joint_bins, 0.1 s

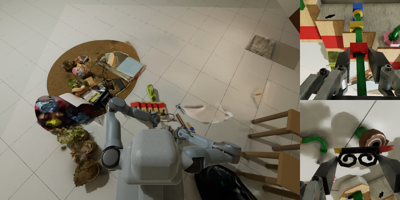R joints -51 24 -40 111 -84 17 -26, 252 -187 110, 23 34 -91, -8 94 33, 60. L joints 164 80 -85 -98 38 32 68, 435 -2 199, 48 9 -87, -21 98 -1, 25. Camera 27 25 1453, 41 -1 -91, 0 -100 2

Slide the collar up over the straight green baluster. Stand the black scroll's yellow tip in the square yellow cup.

136 131 132 112 135 145 160 50 124 127 126 124 126 128 130 0
